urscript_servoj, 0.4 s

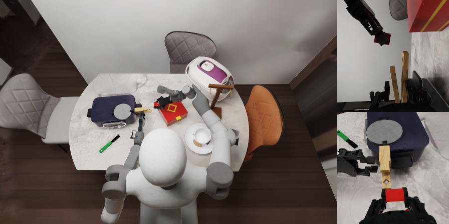R joints 64 18 -59 -58 28 20 65, 519 83 150, -3 83 -55, 100 3 0, 30. L joints 21 16 17 -117 81 15 -2, 460 172 121, 100 -7 -1, -1 -3 -100, 31. Camera -95 -10 1202, 47 1 -88, 0 -100 -1
servoj([1.1094, 0.3128, -1.0265, -1.0190, 0.4944, 0.3499, 1.1364]) # right
rq_move(147) # right
servoj([0.3597, 0.2749, 0.2946, -2.0369, 1.4062, 0.2692, -0.0340]) # left
rq_move(144) # left

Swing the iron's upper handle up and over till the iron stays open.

servoj([1.1323, 0.3269, -1.0747, -1.0218, 0.5446, 0.3396, 1.1160]) # right
rq_move(190) # right
servoj([0.3453, 0.2963, 0.2976, -2.0512, 1.3597, 0.2143, -0.0388]) # left
rq_move(182) # left
